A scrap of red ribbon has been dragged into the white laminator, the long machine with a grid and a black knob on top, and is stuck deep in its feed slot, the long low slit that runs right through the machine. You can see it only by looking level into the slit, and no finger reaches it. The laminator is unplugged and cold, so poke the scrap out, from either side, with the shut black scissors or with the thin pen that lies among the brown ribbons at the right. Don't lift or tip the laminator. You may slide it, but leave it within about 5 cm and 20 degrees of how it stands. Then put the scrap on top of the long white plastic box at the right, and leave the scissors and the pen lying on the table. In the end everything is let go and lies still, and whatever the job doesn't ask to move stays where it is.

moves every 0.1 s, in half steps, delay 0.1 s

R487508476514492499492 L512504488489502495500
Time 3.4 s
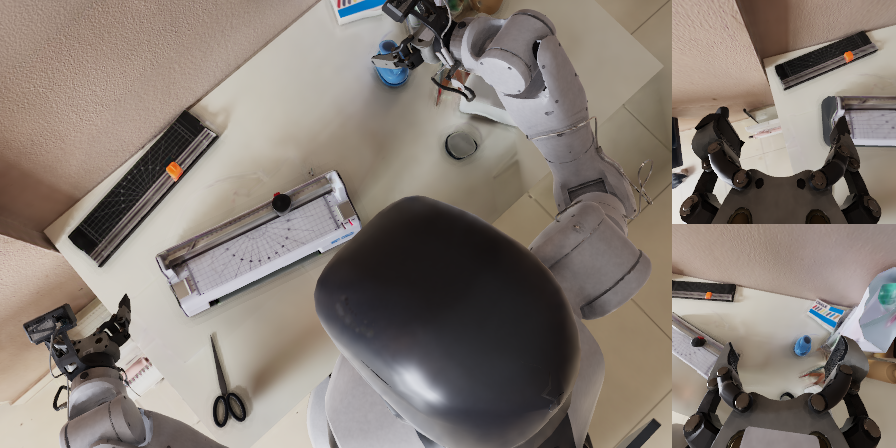C579 R525750382433559546557502582121e611761309 L396777269466559573590499543121e482770190

R474518451527484498492 L525508478479504492500
R466528432528478496488e546502444 L528504477476504493493
R467530431528478496492e548498445 L528506477475504492493e458484446
R471532433531478495488 L528504477475506492493e448478435
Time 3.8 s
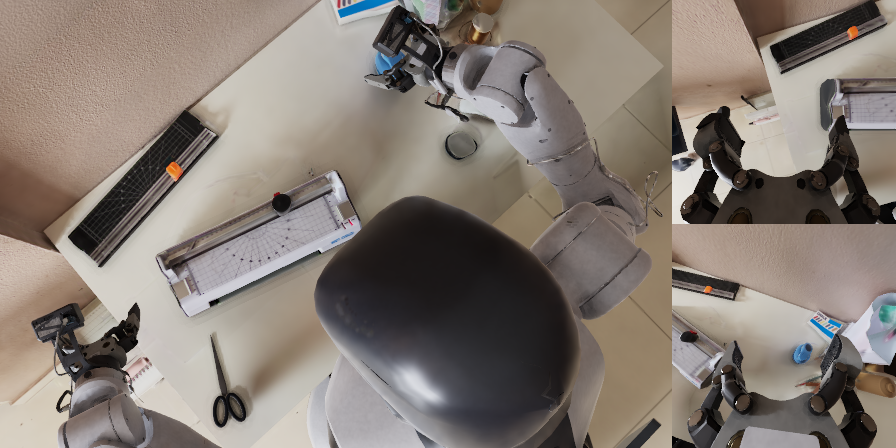C579 R520751374428550549548485586109e616762302 L401779265471571565591499542117e478769188

R467532431528478496492 L530512469472508492500
R467532431528480496488 L531510472475506492495
R467530431528480496492 L529510471474506493500e418432405
R468532429528478496488 L530512469472506492494e412418413
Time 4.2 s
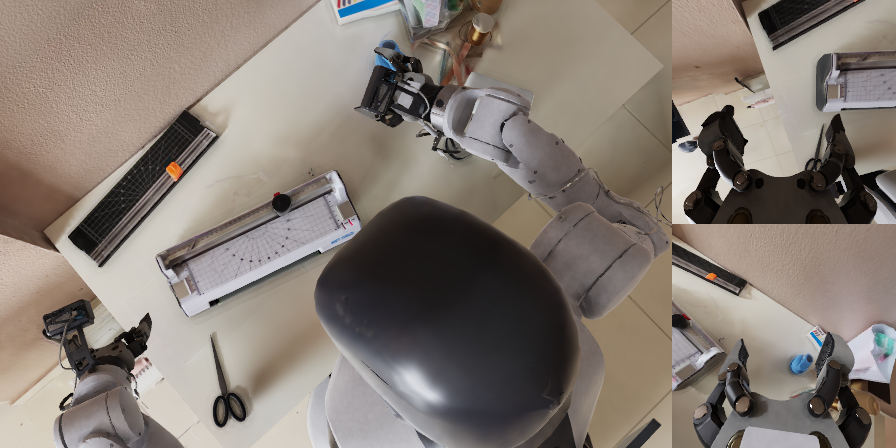C579 R514756362423540549535462586095e623762291 L407781260479583552592499539110e466762174

R467530431528478496492 L530514469472506492500
R468530429528478496488 L528512470472506492494
R467528431528478496492 L528510473472506492500e424408463
R467530431528478496488 L525510471472506492495e429406475
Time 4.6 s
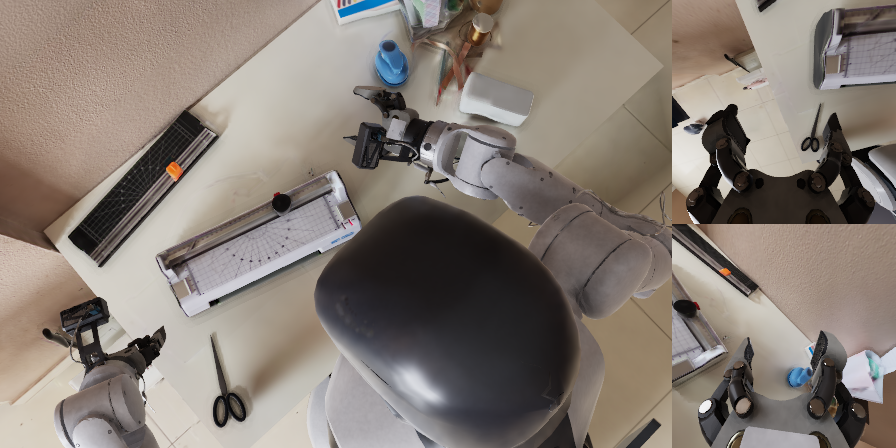C579 R507760349416530546522442578081e628759285 L414783254487592536593499536103e451747162

R469530432528478496492 L526510469474506493500
R469532432528478496488 L528512470478506494495
R468530434528480496492 L532514470481506493500e468442495
R468530434529480494488 L534518467484504495494e478446486
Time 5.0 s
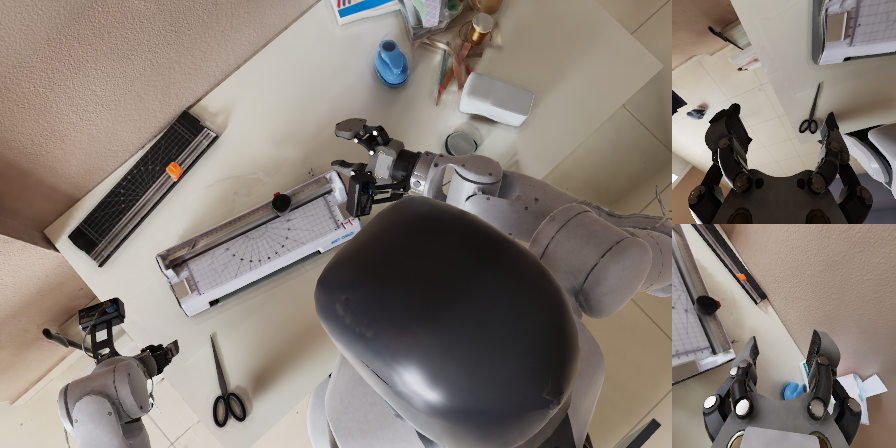C579 R500764336411522539510425565067e631756286 L420786248494598520594499533098e441732159

R468528434530478497491 L535520465488504497495
R467526435530478497488 L544526463492504498493
R469528436531478495492 L546530463494504499495e496442472
R467524435530478497488 L546530460496504500494e492428474
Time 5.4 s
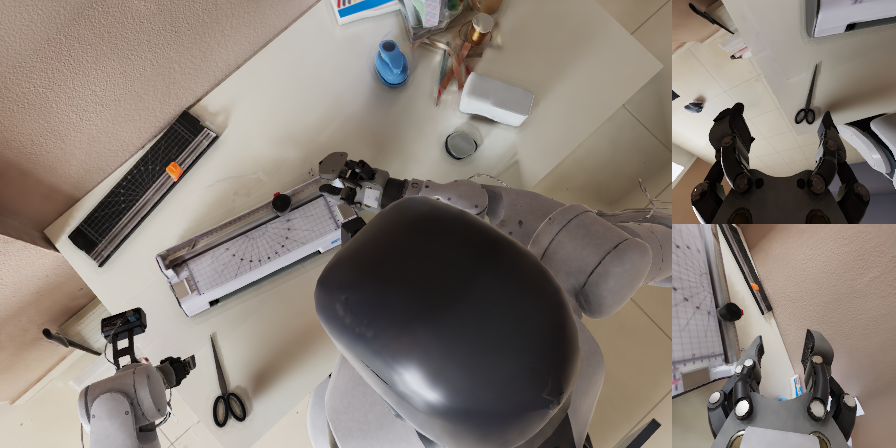C579 R494769323406516530500412547052e631756289 L428790241496599514595499531090e439724155

R468526438530480497492 L543532456494506499500
R468524438530480497488 L548532457494506499493
R466524437530480497492 L547530458496504500495e494436491
R466522437530480497488 L547530458497504498493e488430500
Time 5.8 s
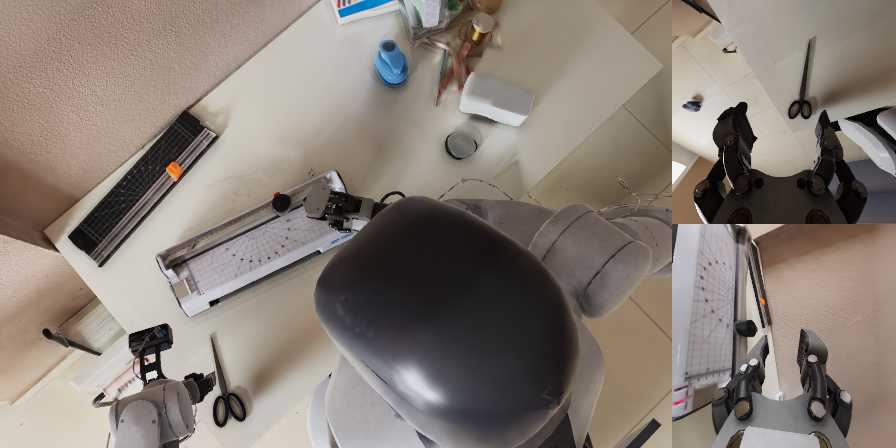C579 R487774311403513519492403524038e627758292 L437796234497599512596500528083e438712151

R466522437530478497492 L546532455494504499500
R468522438532478498488 L544532459494504499494
R468522438532480498491 L541532464e485456517
R466522437530480497488e462510543 L531532465
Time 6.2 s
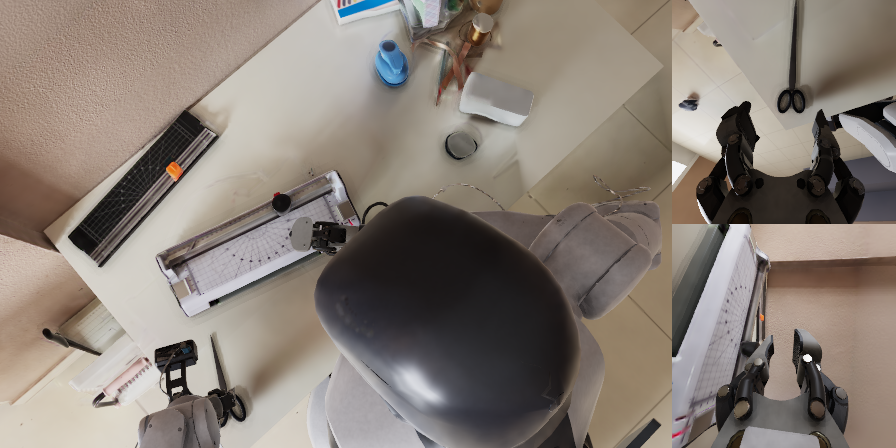C579 R480778298401512507488401499024e622761295 L445802227497599510596500526075e436701151

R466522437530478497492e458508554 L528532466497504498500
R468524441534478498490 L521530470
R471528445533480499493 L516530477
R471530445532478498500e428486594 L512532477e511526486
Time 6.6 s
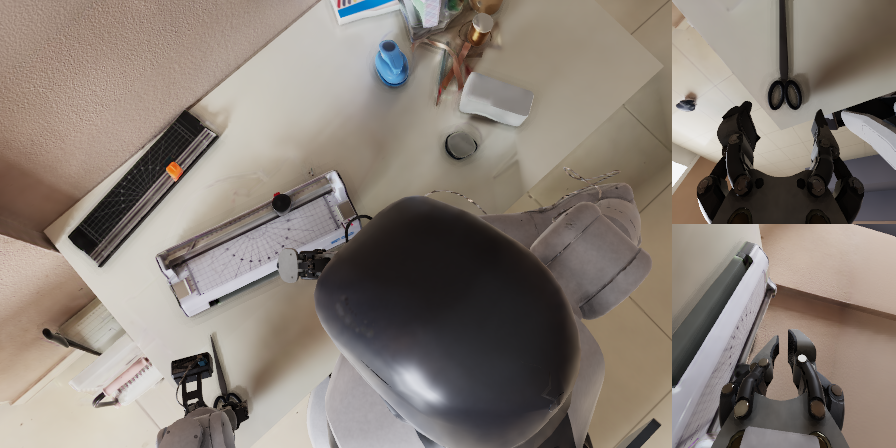C579 R474783285401513496489404475009e614763303 L450808222498600509597500524074e435699153

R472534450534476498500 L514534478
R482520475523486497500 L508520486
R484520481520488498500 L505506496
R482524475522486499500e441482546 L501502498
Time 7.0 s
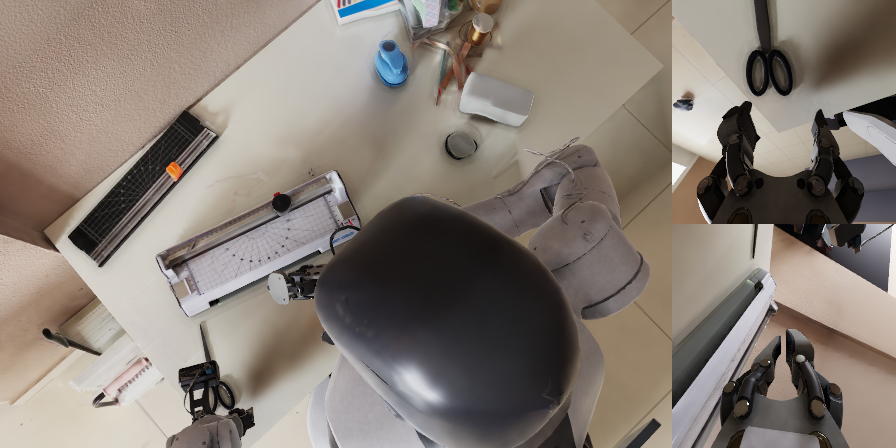C579 R470789277402516487491410457006e602760317 L451813218498600509597500524074e436702151

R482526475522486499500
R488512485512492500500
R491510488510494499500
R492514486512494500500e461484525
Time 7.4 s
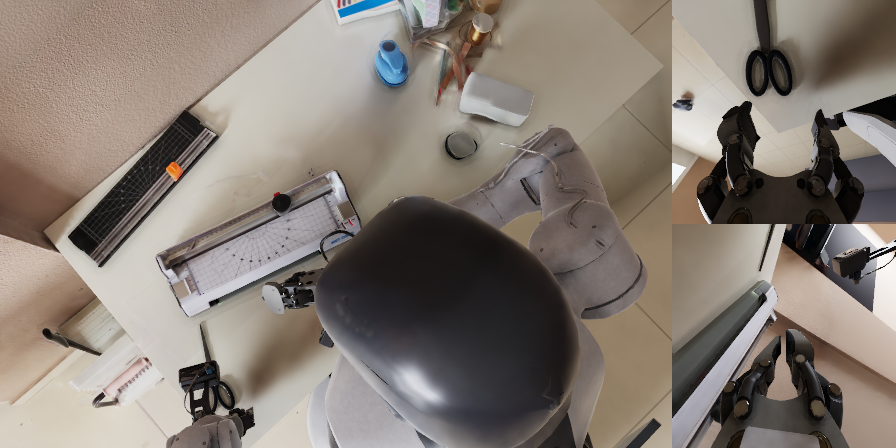C579 R467793272404519481494416446006e593758323 L451813218498600509597500524074e436702151

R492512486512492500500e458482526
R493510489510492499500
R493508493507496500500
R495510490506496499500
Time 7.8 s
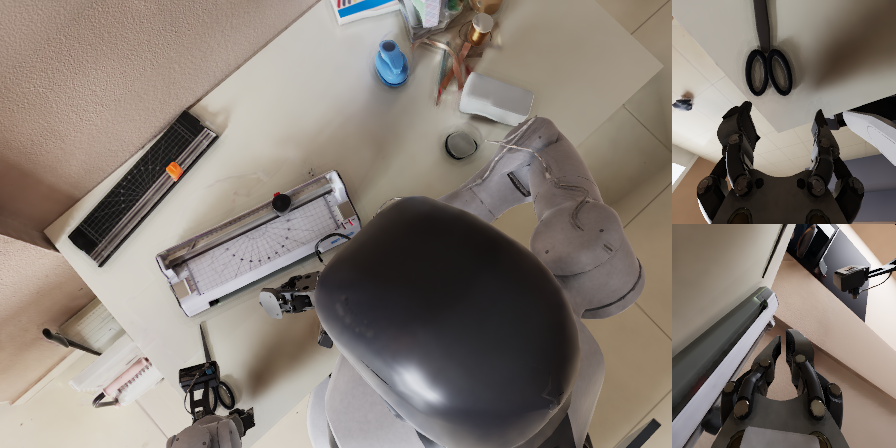C579 R466795270404520479496420440006e587755327 L451813218498600509597500524074e436702151

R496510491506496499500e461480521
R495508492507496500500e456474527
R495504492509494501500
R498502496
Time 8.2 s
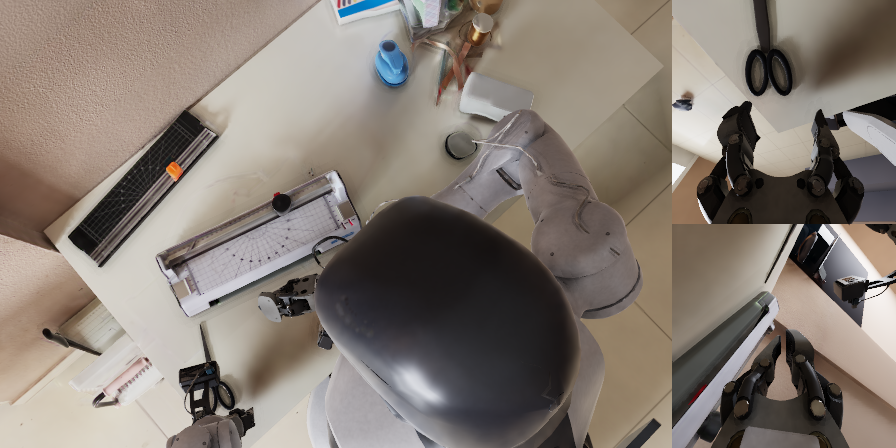C579 R465797269405522478497422437006e582753329 L451813218498600509597500524074e436702151

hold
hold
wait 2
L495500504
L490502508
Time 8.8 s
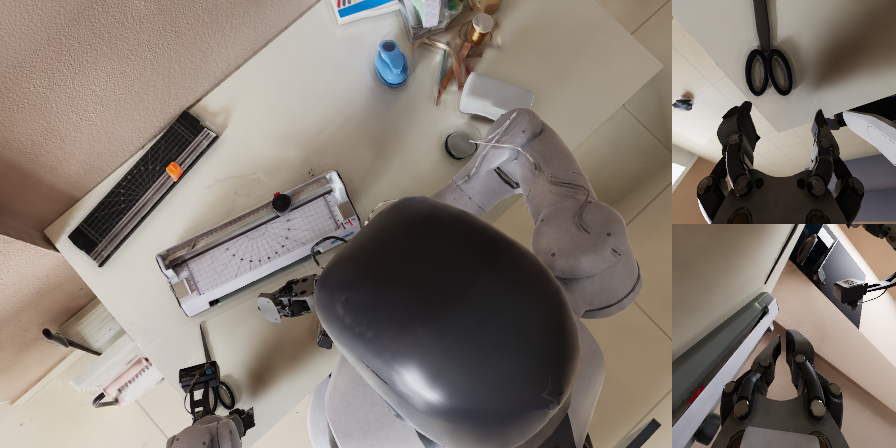C579 R465797268405522477498423436006e581753330 L452813218498600509597499524074e437702151

L488502512
L487502513
L487502513
L487502513
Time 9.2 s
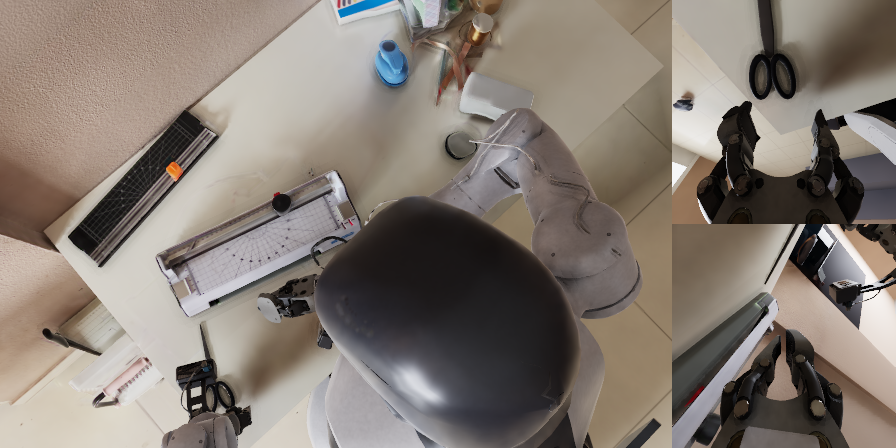C579 R465797268405522477498423436006e581753330 L450814219499600508597499524074e438706149

L488502512
L488504512500498500500
L491504511
L490502513
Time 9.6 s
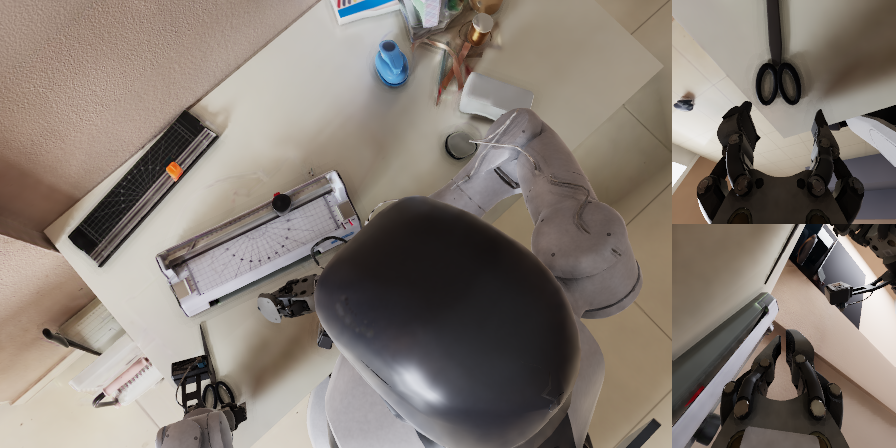C579 R465797268405522477498423436006e581753330 L448815221499600508597499525074e440711148

L488502512
L489502510
L492506509
L494508510
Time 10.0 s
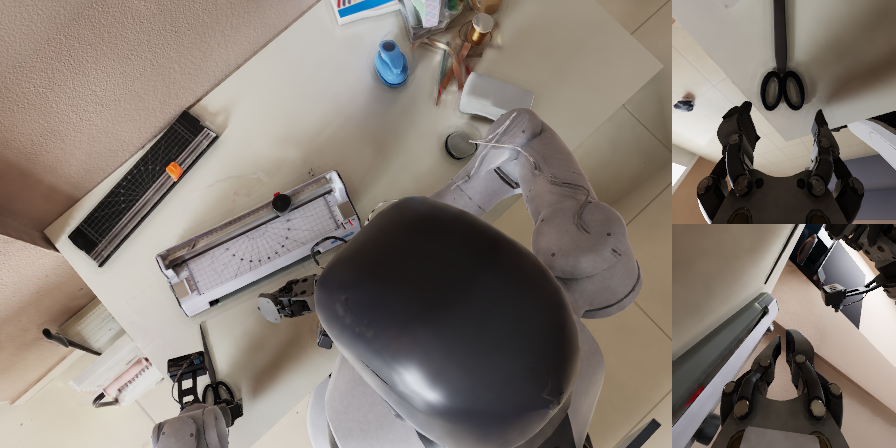C579 R465797268405522477498423436006e581753330 L446816222499600508597499525074e441714148

L495506511
L496508510
L496510510
L499508506
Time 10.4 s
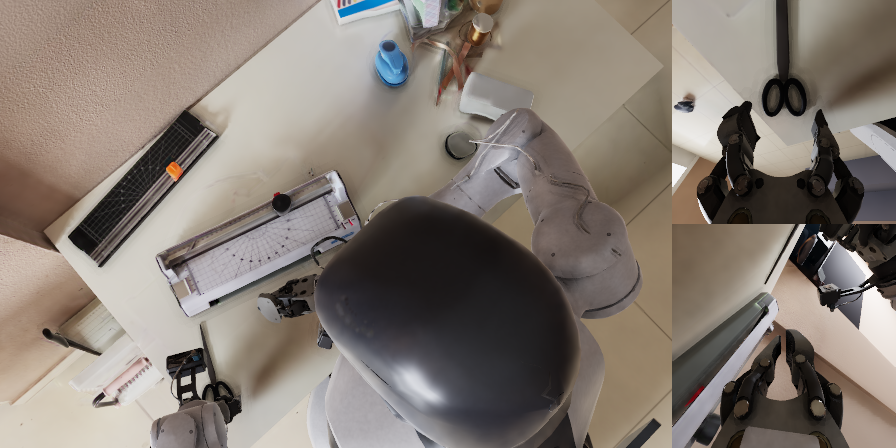C579 R465797268405522477498423436006e581753330 L445817224498600508597500525074e442718148

L499506506
L500508504
L500508504
L498506503
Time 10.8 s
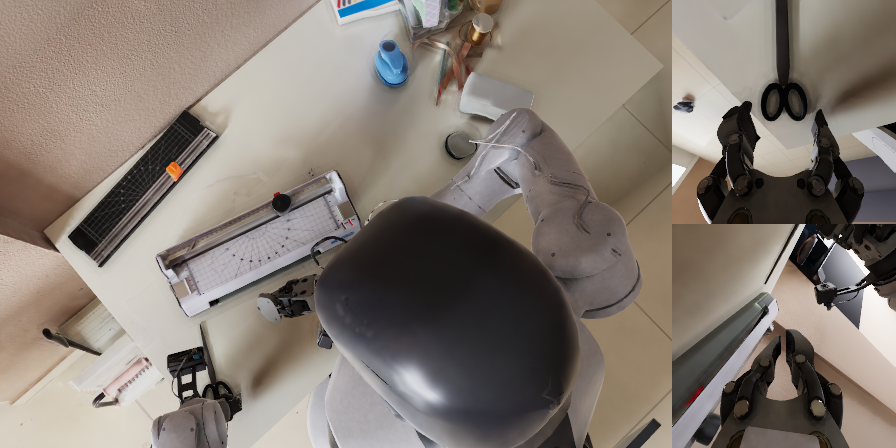C579 R465797268405522477498423436006e581753330 L445819224498600508597499525074e443721148

L498506503
L499506502
L501506503
L501504503
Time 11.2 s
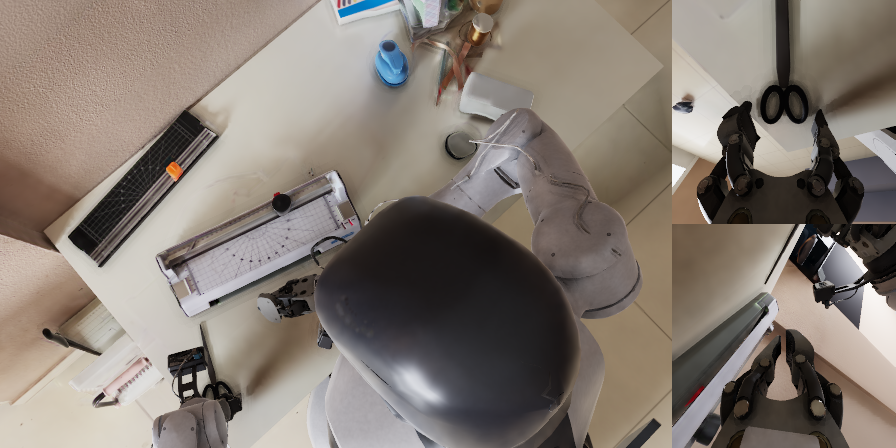C579 R465797268405522477498423436006e581753330 L445820224498600508597499525074e444722148

L501504503
L500500500
hold
L500498500
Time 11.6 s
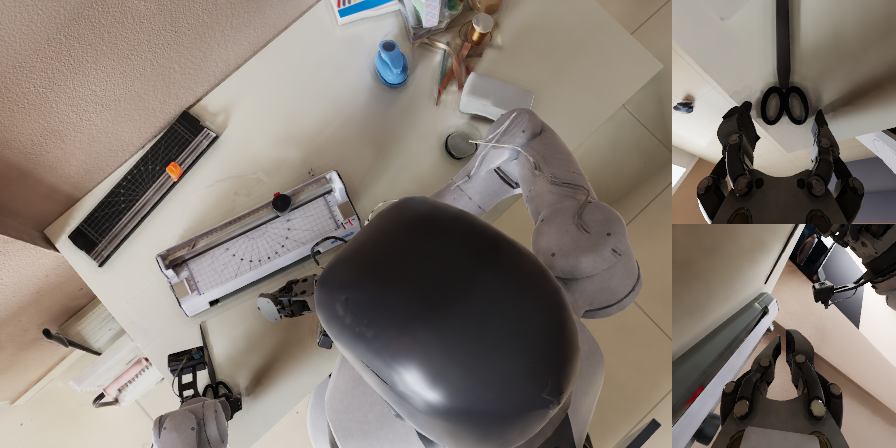C579 R465797268405522477498423436006e581753330 L445821224498600508597500525074e444722148

L501496498
hold
hold
hold
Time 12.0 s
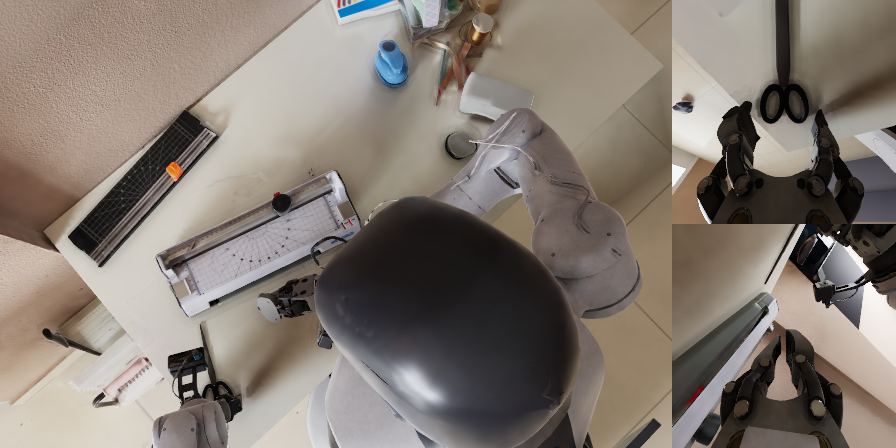C579 R465797268405522477498423436006e581753330 L445820224499600508597499525074e444721148

hold
L501498503500500500460
L499498502500500500460
L499498502500500500460
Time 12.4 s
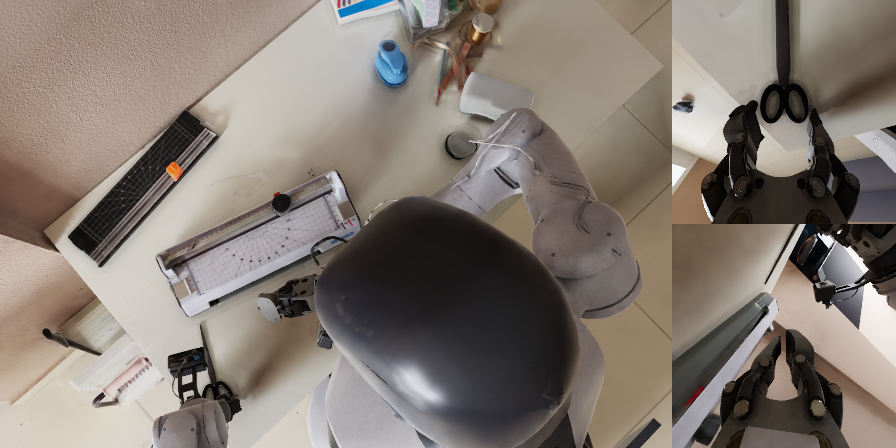C579 R465797268405522477498423436006e581752330 L445820224498600508597499525060e444721148

Re485490509 L501498503500500500460
R522500514498502499500e500478519 L509478501500502500460
R544500527500504500500 L520458498500504500460
R560504537498506499500 L532460505498508499490
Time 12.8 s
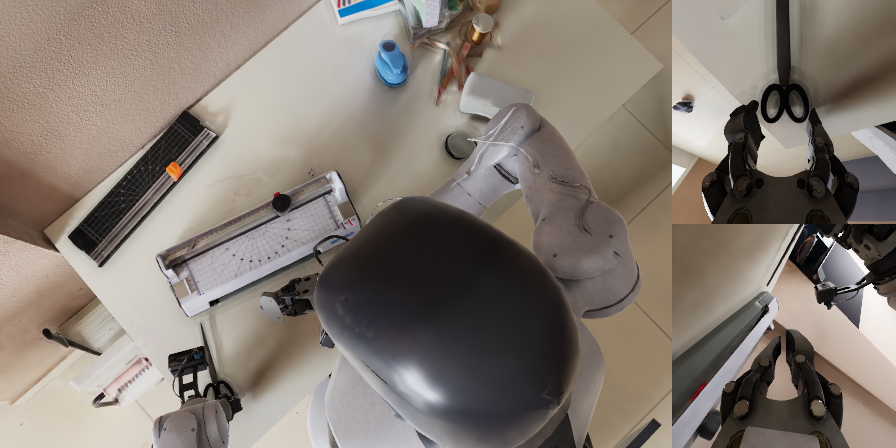C579 R467797270405522477498423436006e581750332 L446817224499600508597499525060e443720148

R561506538498506499500e533462527 L543472514498512499490
R561506538498506499500e524458529 L551484529501514498490
R560504539499506497500 L556490534499516497490
R562504540499506497500 L560492539499518497490
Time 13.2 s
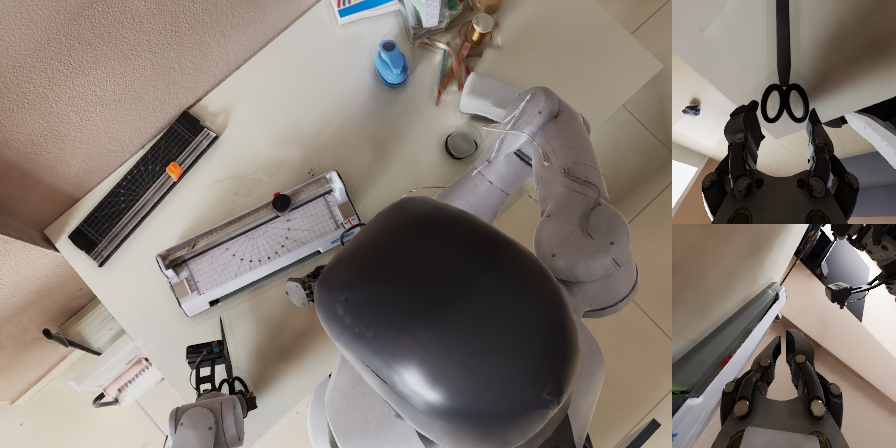C579 R479797276404521480496422437006e588744336 L455812227500600507599499516060e443723149

R560504539498506499500 L559492541500518496490
R535504526e503470518 L535496526501510498490
R513504513e475476518 L530496523501508498490e489518526
L534496521498510499490e485518533
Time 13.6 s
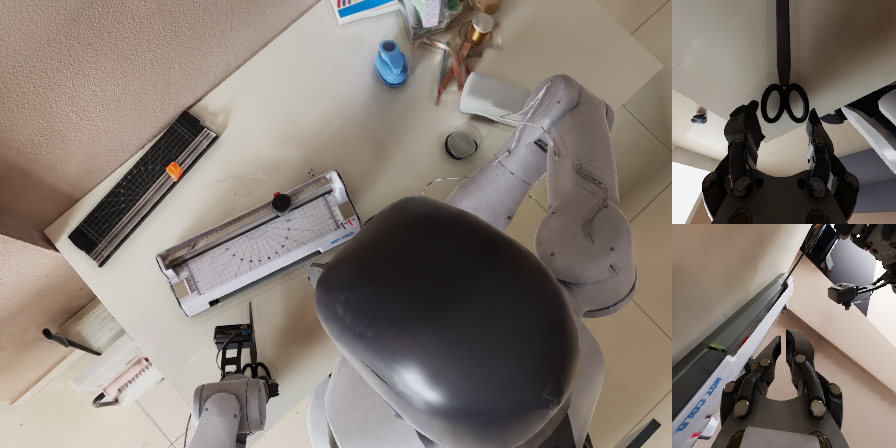C579 R488797282404521483494422438006e594739339 L464811233502600506600498507060e445734154

R502502504 L535494524498512499490
R502504504 L521496515501508498490
R502504504e468484511 L516498512501506498490
R502502504e461482514 L517498510500506500490e482500522
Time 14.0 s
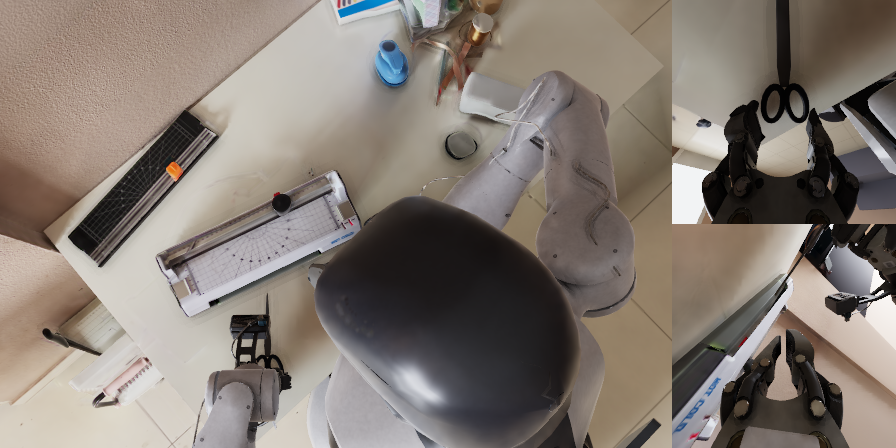C579 R488797282404521483493422438006e591737340 L469810236503600505600497500060e444737159

L519498511e477496526
L511498509500506500490
L510498506
Re466486510 L510498506498504499490
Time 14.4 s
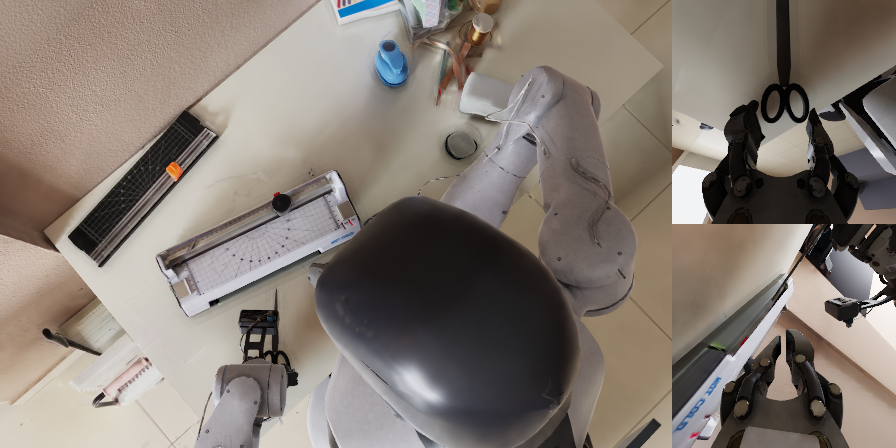C579 R488797282404521483494422438006e587735341 L473810238504600506600496497059e441737162

Re459482510 L510500506e482494522
L509500508500504500490e476490523
L502500504
hold
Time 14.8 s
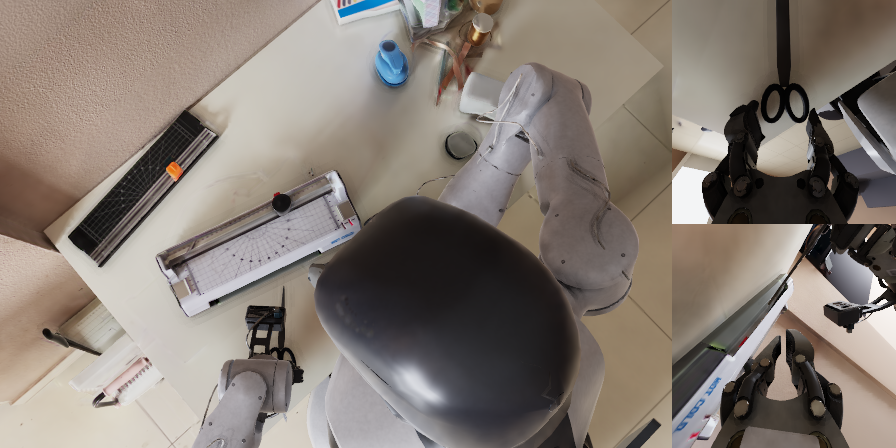C579 R488797282404521483494422438006e583734342 L475810240504600505600496495059e439737166

R501502503e479492504
R501502503e479492504
hold
R501502506
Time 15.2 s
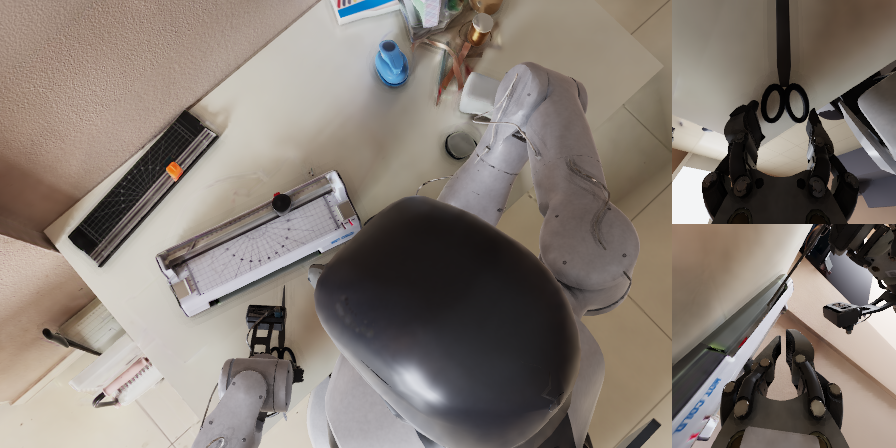C579 R488797282404521482494422438006e582733342 L475810240504600505600496494059e439737166

R501502506
R502502504
hold
Le481482512
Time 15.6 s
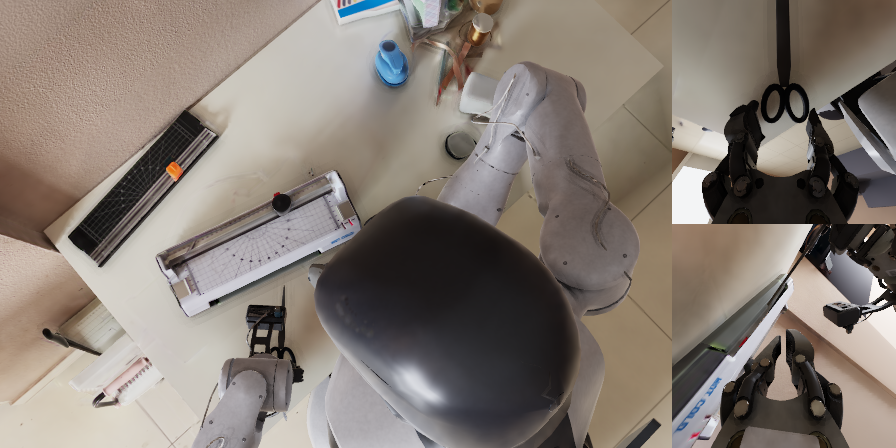C579 R488797282404521483494422438006e581733343 L475810240504600505600496494059e438737167

Le461462525
L495500497e455450531
L495500497e455446536
L495500497e456442541
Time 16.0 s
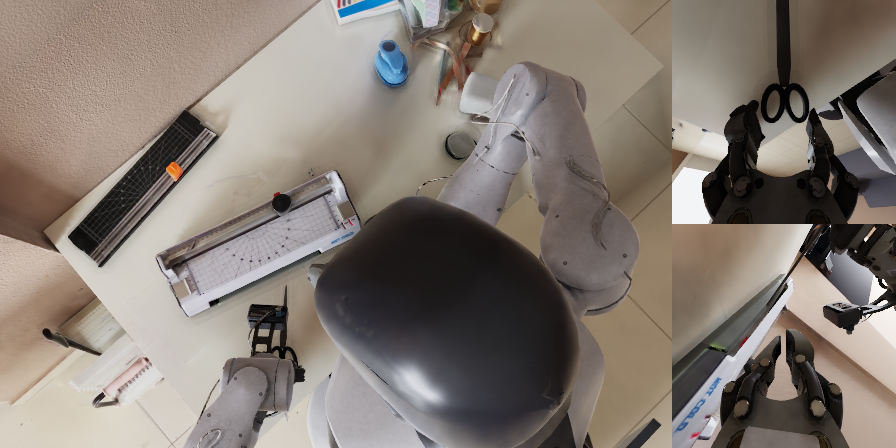C579 R488797282404521483494422438006e581733343 L476810240505600505600495493059e433731171

L491498499e457436544
L489498498e459432548
L490500494e458422554
L490500494e456412564
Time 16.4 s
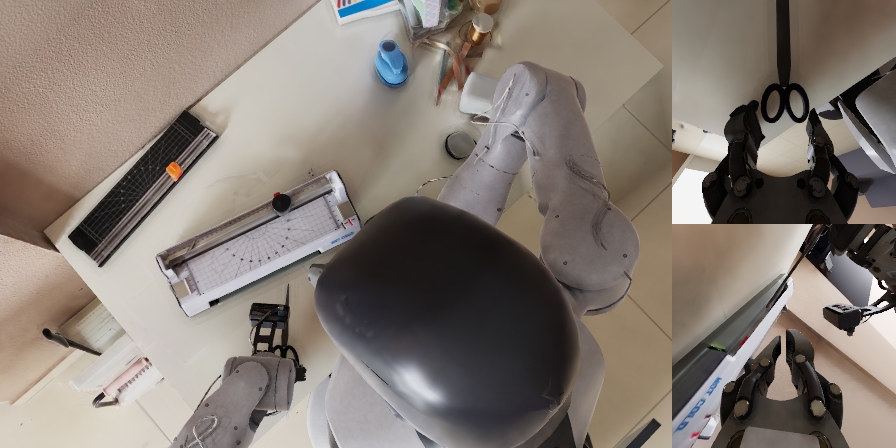C579 R488797282404521483494422438006e581733343 L476810241505600505600495493059e427725176

L488500493e456402576
L483502490498496503490e457390586
L477502488497494505490e458378596
L472502485496492507490e461368605
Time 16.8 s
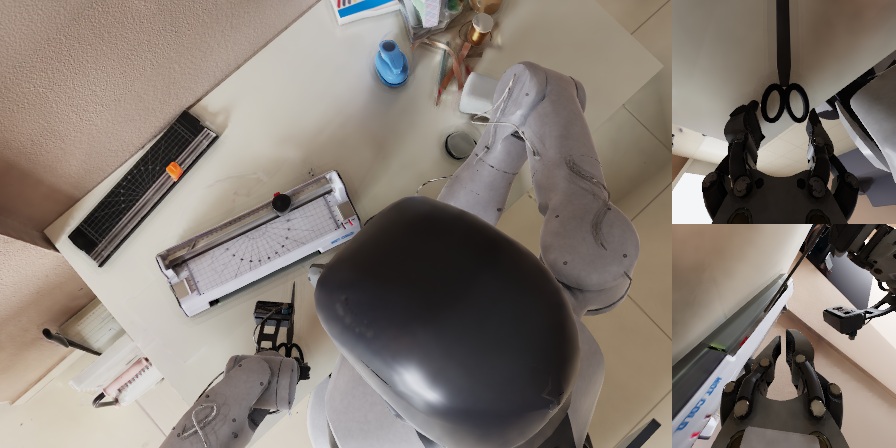C579 R488797282404521483494422438006e581733343 L479810242508599506599493491059e424720182

L464502483495492509490e465358615
L454504479495490511490e472348622
L446504477493488515490e479338630
L436504475492488516490e487332635
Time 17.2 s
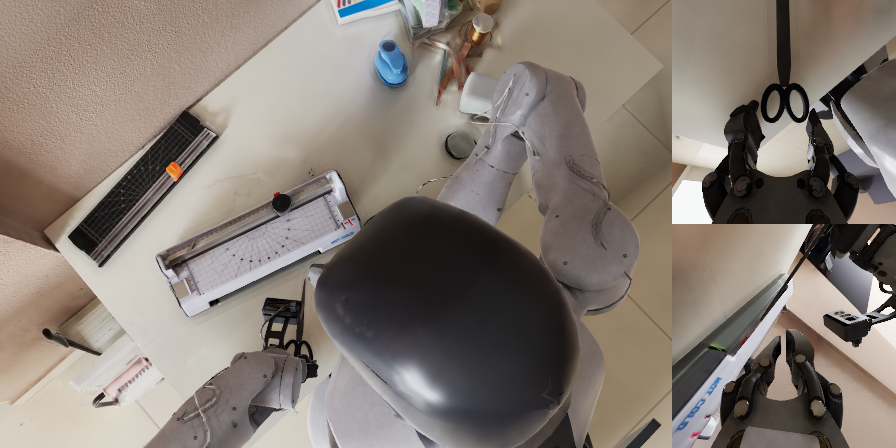C579 R488797282404521483494422438006e581733343 L484809243512599507599489488059e422714190

L425506473493486519490e496326641
L415506471494484522490e507322642
L406506470492482525490e519318645
L394506470492482528490e531318645
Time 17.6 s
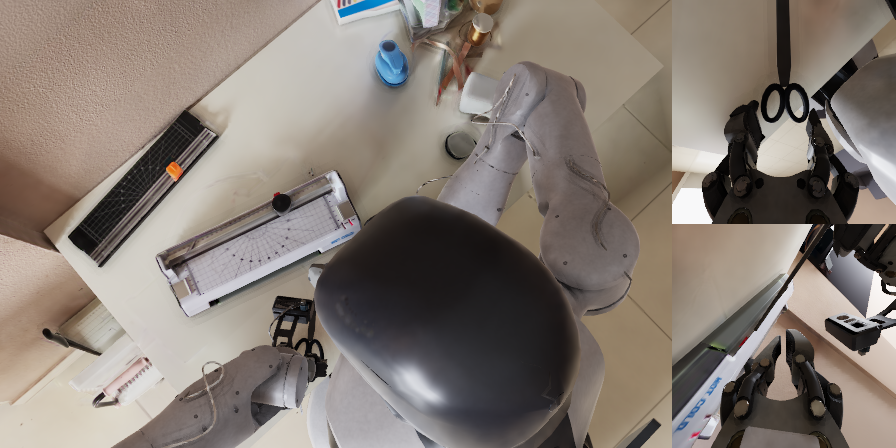C579 R488797282404521483494422438006e581733343 L489809243517598507598484486059e420707201

L386508472493480531490e542320643
L377506474495480532490e554326638
L369506476494478534490e562332632
L364506480495478535490e558356601
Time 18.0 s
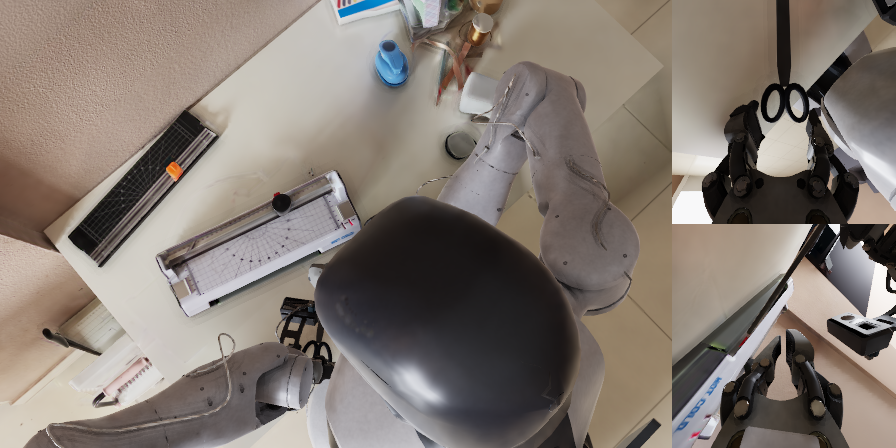C579 R488797282404521483494422438006e581733343 L492809242520598505597481484059e422696215

L360504484497478536490e548380567
L363502491499478537490
L374500495501480533490
L389498498501480529490
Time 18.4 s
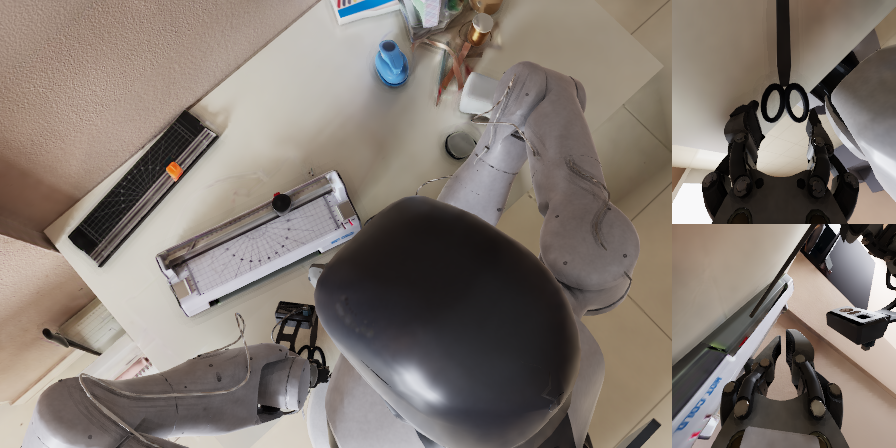C579 R488797282404521483494422438006e581733343 L489810240516599503598484486059e427686227

L392498497500482526490e510448492
L394498496500482526490
L389498498501480529490
L389498498502480527490
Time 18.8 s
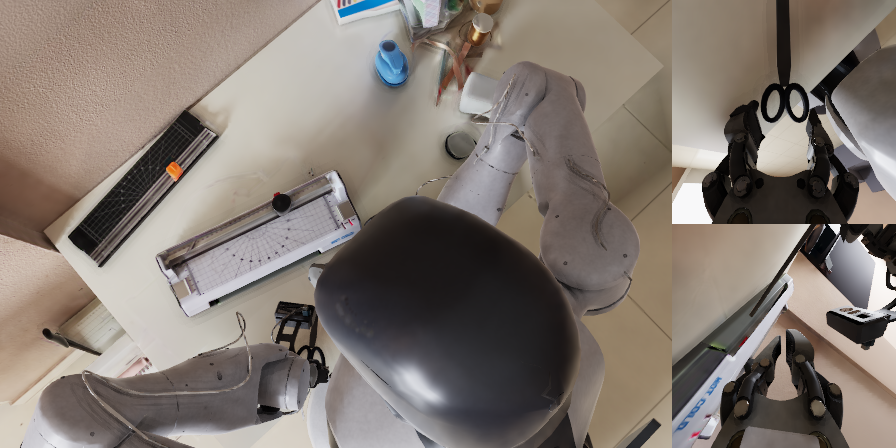C579 R488797282404521483494422438006e581733343 L487810240515599504598486487059e428685227

L416496495500488519490
L438496495500492516490
L459498494498494511490
L480498495
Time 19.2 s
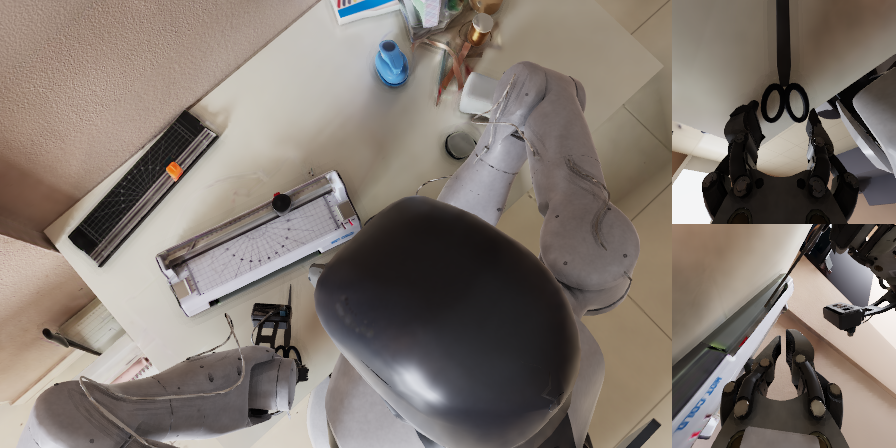C579 R488797282404521483494422438006e581733343 L477810240506600505600494493059e428681226

L488500497
L491500499
L493500500
hold
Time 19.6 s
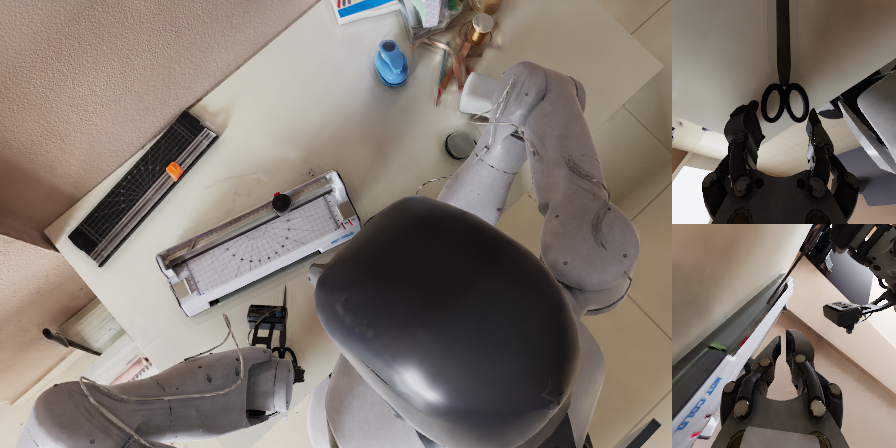C579 R488797282404521483494422438006e581733343 L475810240504600504600496494059e428680226

hold
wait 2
R514484520494510494500 L526500516501496498490
R528466538487518490500 L549500530501494498490
R534458549480522490500 L566500538502494497490
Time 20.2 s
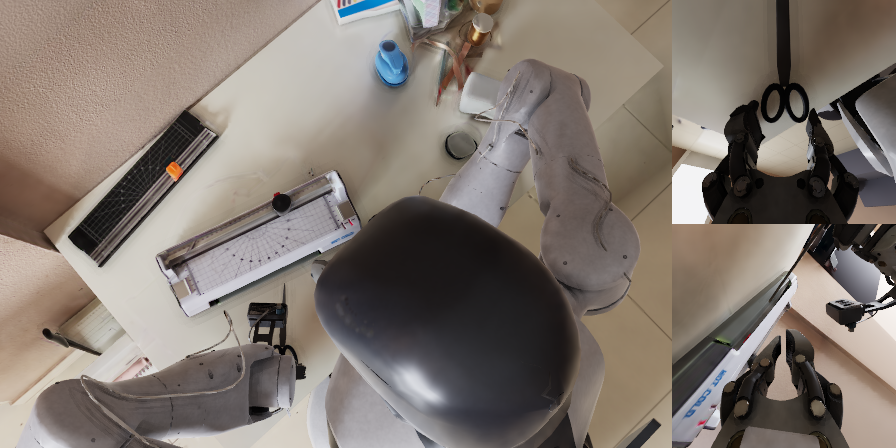C579 R490796284404524486488420441006e584731343 L477810242504600504600497497059e429682227

R534464556481526489500 L568500539500494496490
R533472558481526489500 L558502543501492494490
R533478558480526487500 L547502545501490494490
R533486565480528487500 L535502550500486496490e519512535
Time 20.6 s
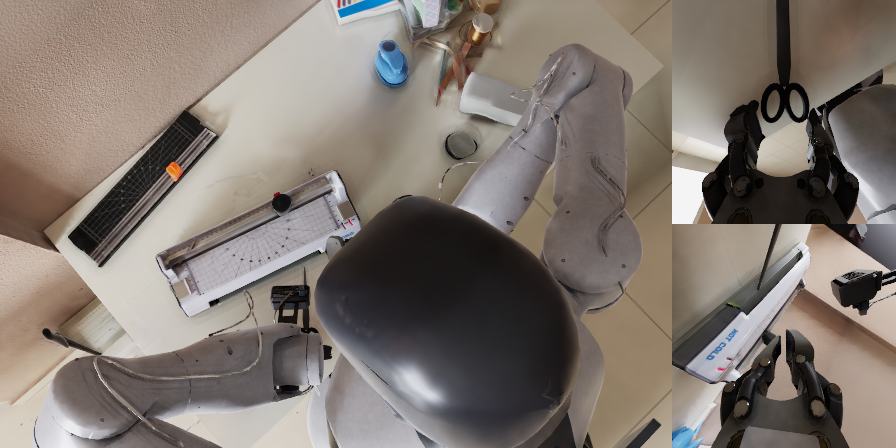C579 R497791295405533499471415456006e597724344 L489810250506600505600494503059e430689233

R532488566480530487500 L529502553500486496490e523504535
R532490566478530486500 L515502556502490497490
R530488565478530489500 L509504555502492497490
R530486570480530490500 L501504552502492497490
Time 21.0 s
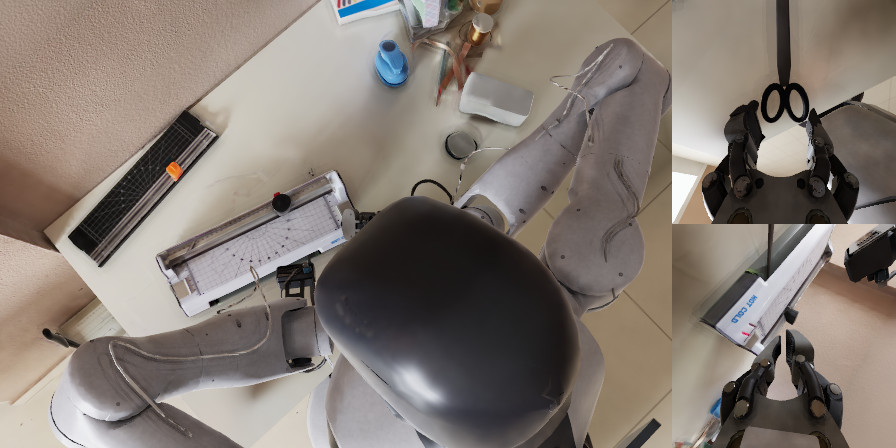C579 R504791308411544512454414478006e609717342 L493810260508600505599491512059e434690239

R531488568480528487500 L494504552501494498490e518490520
R528486566480530487505 L489504552501494498490e520486524
R524484564481530489505 L487504555
R518486551481528489505 L486504550500496500490
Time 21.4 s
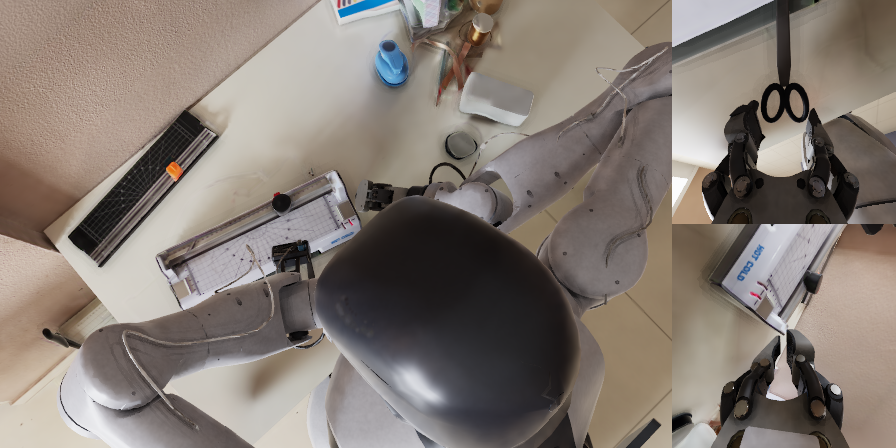C579 R512791321421557522442419503009e620712337 L492811271510599506598489516059e436690242

R515486544481530489500 L490502548501494498490
R510486530481530489500 L485502533
R505488522481528489500 L481502516501496498490
R500490512481526489505 L472502499500494500490
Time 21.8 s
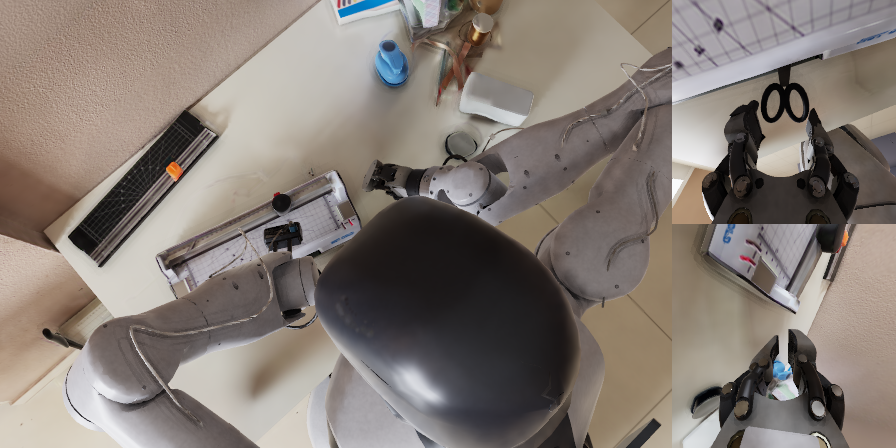C579 R516791329434569528437428529012e623710336 L490812278510599507597488519059e438689243

R499490509481526489505 L466500494500492500490
R497490505478526489505e477502514 L476500493502486497490
R498488508481526489500 L489500495503480495490
R499494509481526489500 L507500497502472492490
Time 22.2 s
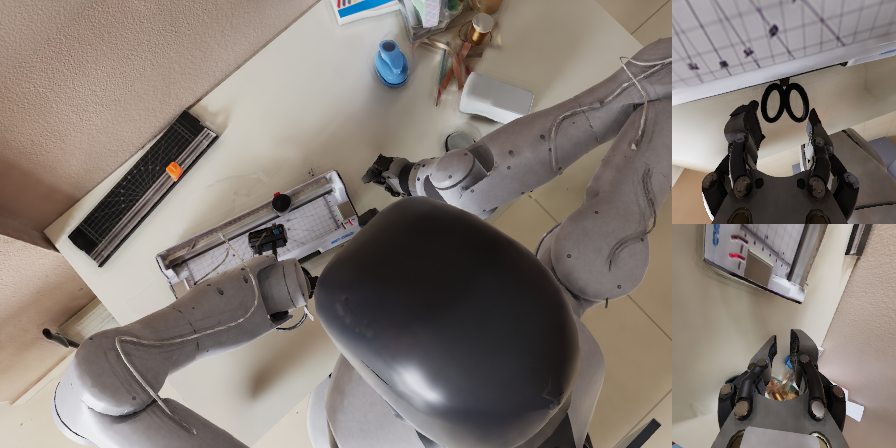C579 R518791331448580528438441552018e619710338 L484812278511599509595487527059e435690240

R499494509480526487500 L520500503504466490490
R500492512482528487505 L526500504501462494490
R499490513482528487505 L526500504500462496490
R498494511480526487505 L526500507500464496490
